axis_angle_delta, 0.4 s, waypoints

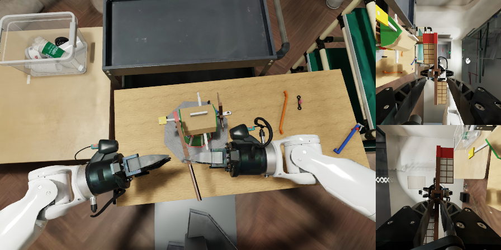R 344 14 363, 3 100 -1, -1 -1 -100, 9. L 349 75 365, 23 -97 0, 1 0 100, 42. Camera 308 22 861, 24 -1 -97, -4 -100 0

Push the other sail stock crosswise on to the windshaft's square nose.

right position: 4.9 -6.2 2.8; rotation: -0.66 -0.38 -0.65 16.9; gripper: 0.0
left position: 1.3 7.1 -5.2; rotation: 0.70 -0.56 -0.45 24.6; gripper: 4.3
